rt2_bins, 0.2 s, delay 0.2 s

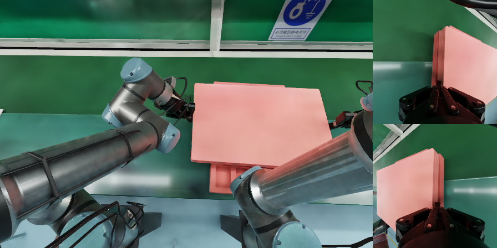R 384 -526 117, 3 49 -87, -3 -87 -49, 0. L 403 13 115, -2 -49 -87, -2 -87 49, 0. Camera 77 -3 754, 43 4 -90, 4 -100 -3

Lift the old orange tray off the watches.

0 128 128 129 128 128 128 254 128 128 128 128 128 128 254
